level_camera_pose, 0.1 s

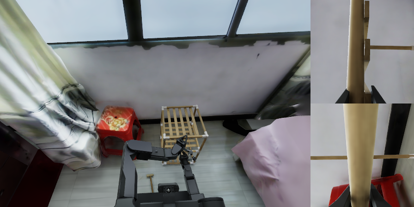R 222 1232 567, -15 6 99, 2 100 -6, 18. L 226 982 564, 62 -1 78, 2 100 0, 21. Camera 1528, -1 73 69, 100 1 0
R556808392485506599502600494018 L556746391562499578502600500021

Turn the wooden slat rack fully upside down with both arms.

R555808393486507599503600493000 L555745392561499579503600500000
